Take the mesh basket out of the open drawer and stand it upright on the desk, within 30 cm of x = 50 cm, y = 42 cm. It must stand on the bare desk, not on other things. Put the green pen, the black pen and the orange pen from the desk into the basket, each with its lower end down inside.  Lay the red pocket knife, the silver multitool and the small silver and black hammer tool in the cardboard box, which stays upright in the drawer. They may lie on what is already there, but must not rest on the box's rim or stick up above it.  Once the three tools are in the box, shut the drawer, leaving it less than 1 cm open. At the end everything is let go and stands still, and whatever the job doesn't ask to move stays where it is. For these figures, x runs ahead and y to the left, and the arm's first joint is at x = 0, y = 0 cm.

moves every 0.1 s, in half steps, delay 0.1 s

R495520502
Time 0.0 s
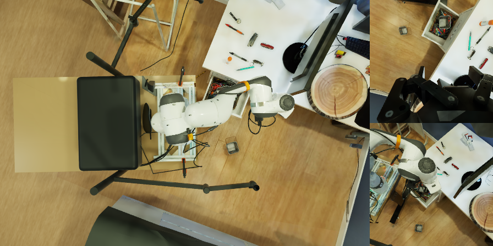C592 R595898275500600507487493599088e480806251

R489540506
R477584512500498500494
R472622519501498498494
R461656525503498499491
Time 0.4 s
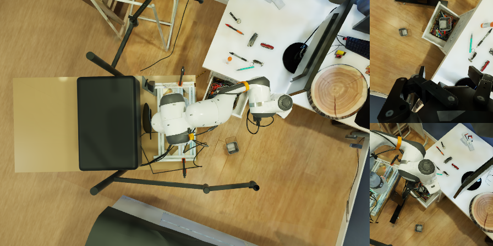C592 R593905275499600507487493599084e480806251

R455676528503498497500
R452684529503496497491
R451686529503496497495
R452684529503496497491
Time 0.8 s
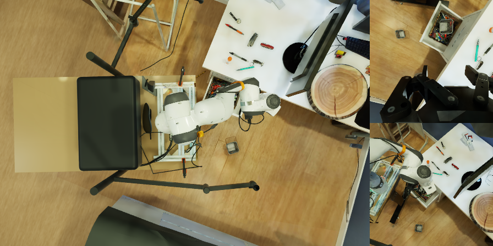C592 R585934278498600507486493599073e489806253

R453684528
R455684528503496499492
R457686529504496500500
R459690528504494500491
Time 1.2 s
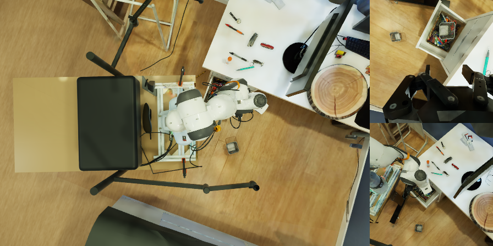C592 R577961282498600508485492598064e506810257

R459692528503494499495
R460696526503496499491
R460698526503496499495
R464700528503496499491
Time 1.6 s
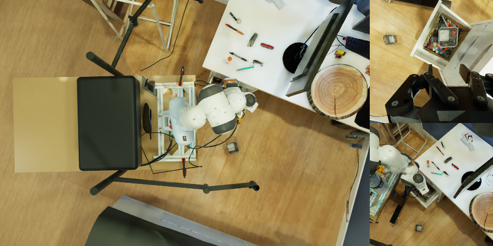C592 R569987286498600508482491598054e530823263

R468702530503496499495
R475694528504498500492
R477686529
R484658526503498497495
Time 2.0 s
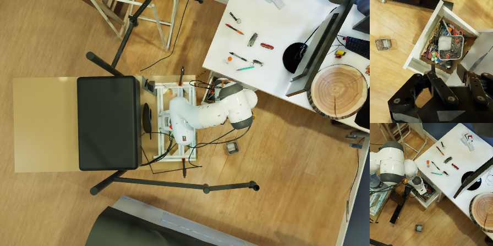C592 R562999288497600509481491598047e549842266

R490634524
R498598521504496495500
R505570518502496494500
R512540512502496494500
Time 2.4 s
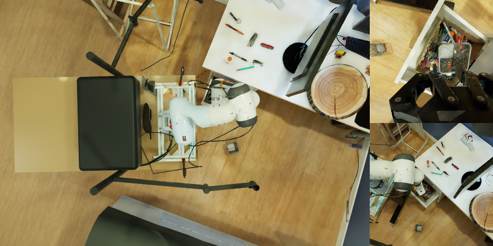C592 R558999290496599510482490598043e559863268

R516520509501496494500
R515506506500496496500
R514500504500496496500
R512500503500496496500
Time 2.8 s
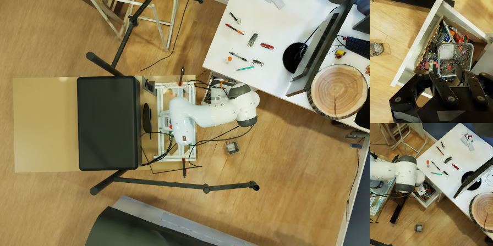C592 R558999291496599510481489598043e561868269

R511500500
R509500500
R509500500
R509500500
R509500500
R509500500
R509500500
R506500501
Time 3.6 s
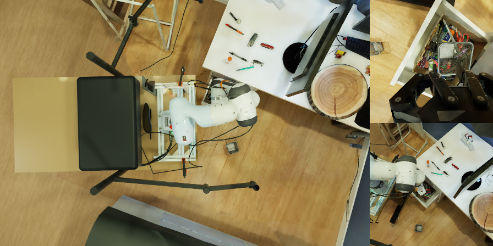C592 R559999292497599510480489598043e561868269

R503500499
R501502498
hold
hold
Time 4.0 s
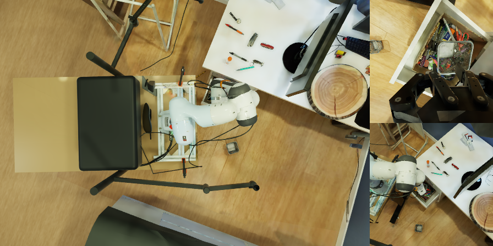C592 R559999292498599510480490597043e560868269

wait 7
R500512500500502500500
R499526502500506500500
R497548501500508500500
R495568502500512500500
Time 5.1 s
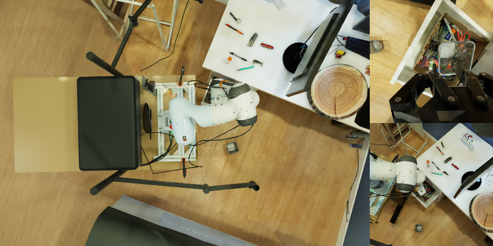C592 R559999292498599510480490597043e561870269

R495576502500512500500
R497578503500512500500
R500574504500510500500
R504568506500508500500
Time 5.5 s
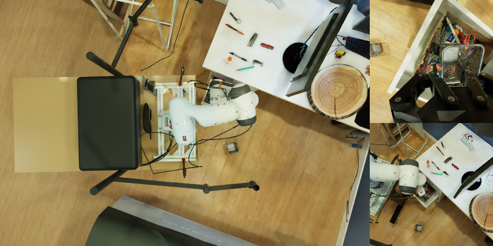C592 R558999291498600510483490598043e562880270

R506554507503506499500
R506540507
R504524506
R504512506
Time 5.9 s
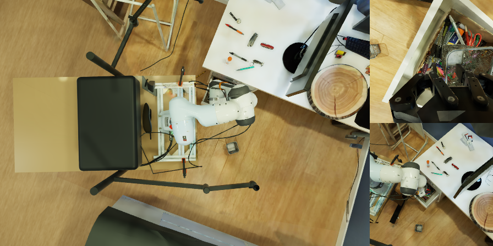C592 R558999291498600510483490598043e563887270

R504504506500506500500
R504500506
R502498505
hold
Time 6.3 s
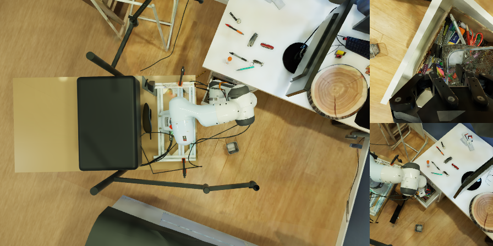C592 R558999292499599510483490598043e563889270

R499498502501506503500
R499498502501506503500
R499498502501506503460
R499498502501506503460
R499498502501506503460
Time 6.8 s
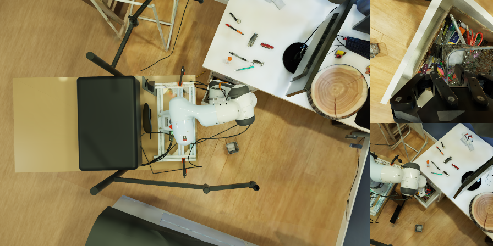C592 R558999292499600510483490598031e563889270

R499498502502504501469
R499498502502504501479
R499498502502502501488
R499498502500502500494
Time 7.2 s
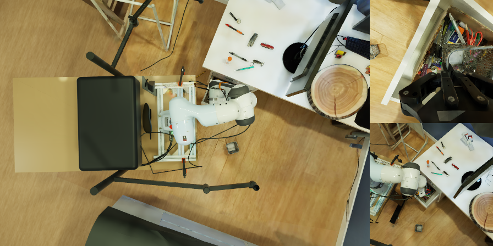C592 R558999292499599510485490598006e563889270

R499498502500502500494
R499498502500502500494
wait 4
R499478502
R499458502
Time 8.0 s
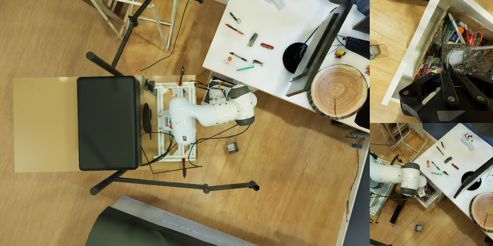C592 R558999292499599510486490598006e563888270

R500428500
R498400499
R496380498
R493368497
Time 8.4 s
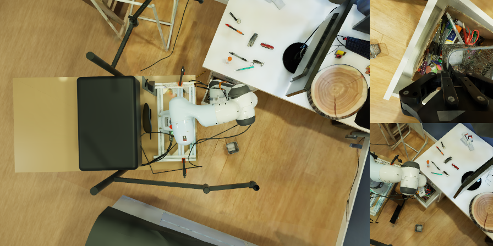C592 R559999293500599510486490598006e563883270

R489364495
R486364492
R482366490499500506495
R481366489499500508495
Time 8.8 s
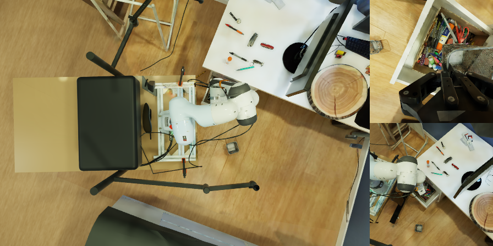C592 R561999293502599511486490598006e560867270

R481368489499500508495
R482366490499498506495
R481368489499498506495
R481368489499498506495
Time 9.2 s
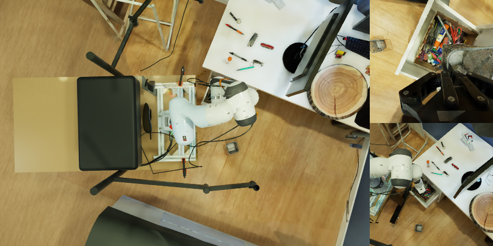C592 R561999294501599511485490598006e553850269

R480368487499500506495
R481368488
R482362486
R482356486
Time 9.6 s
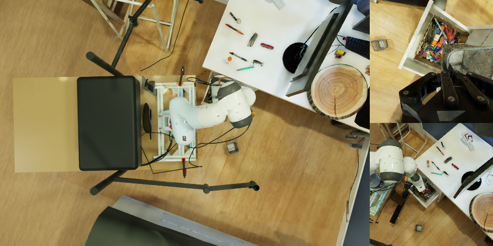C592 R561999294500599511486489598006e542834266

R481332483
R481310483
R481294479
R479284473
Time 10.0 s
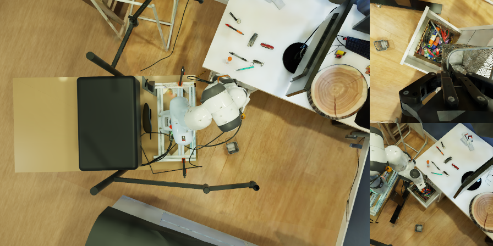C592 R561983295498599512486488598006e524819263

R479280469
R477278468495496496495
R478280471495498496495
R478284471
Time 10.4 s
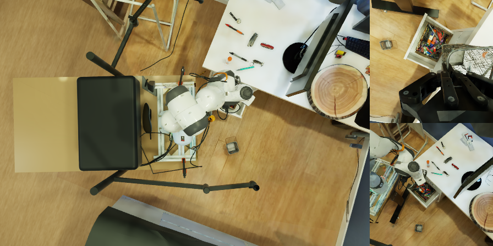C592 R561949295497599512486488598006e483807259

R480288472
R484288476
R487290479
R490294483
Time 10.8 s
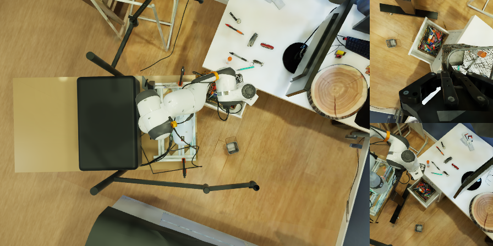C592 R559923293498599511486489598006e455811255

R491302485
R491310485
R492334492
R494356499
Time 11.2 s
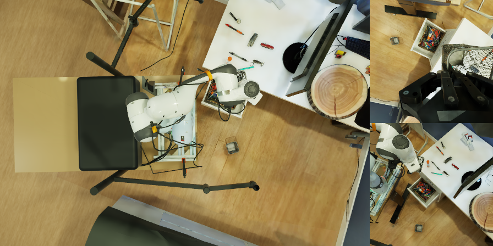C592 R558892292500599511486489598006e443816253

R493402517
R492438534
R491500557498498506495
R488546582498496506495
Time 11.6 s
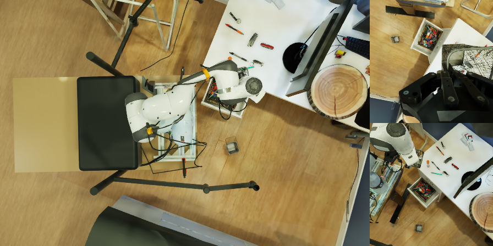C592 R558880295501599511487489599006e443816253

R487594610499496506495
R491624627
R491644631
R491650631
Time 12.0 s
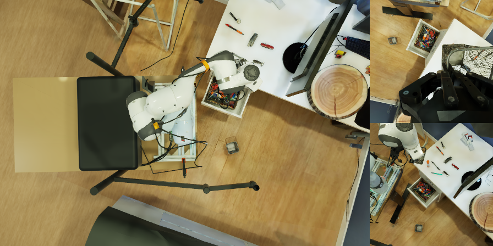C592 R556895311500600509486491599006e449814256

R491650631
R491648631
R492648634
R491650636504498506495
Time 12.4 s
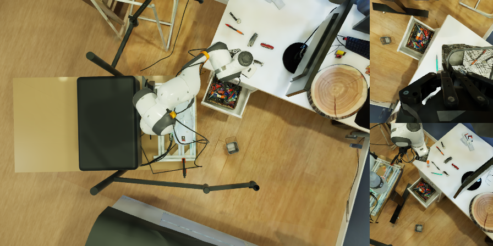C592 R555917329501600509486492599006e462810260

R492648634504498506495
R497644632504498506495
R500630631506498507495
R503620630509500510495
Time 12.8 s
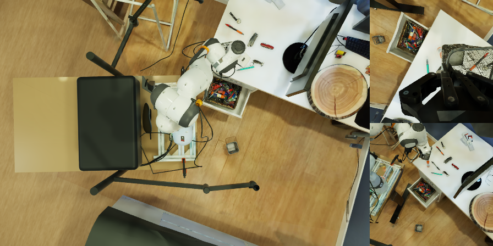C592 R553938345504600506485495599006e487808266

R501616629510500513495
R499616628510500513495
R498608615508500512495
R498598600505500509495
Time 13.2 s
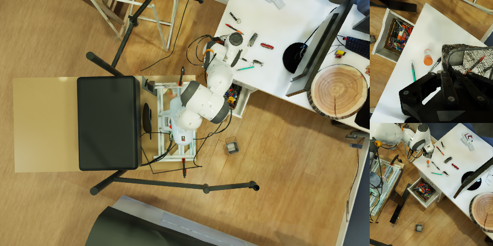C592 R552952358502600508485492599006e512814270

R502572575504500506495
R508550558
R512524538
R516508524
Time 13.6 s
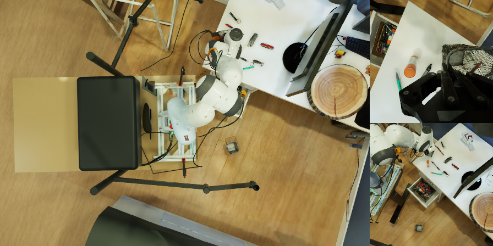C592 R550964368498599510486490599006e526823277

R515500515
R513496510
R510496507
R508498506
